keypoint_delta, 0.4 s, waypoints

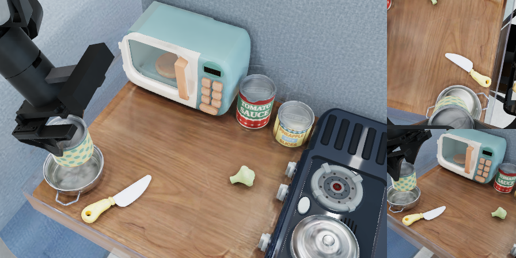R -199 519 373, 40 91 -10, -28 2 -96, 63. Camera 623, 0 81 59, 100 0 0

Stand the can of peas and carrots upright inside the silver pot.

R497507494487501454509497532
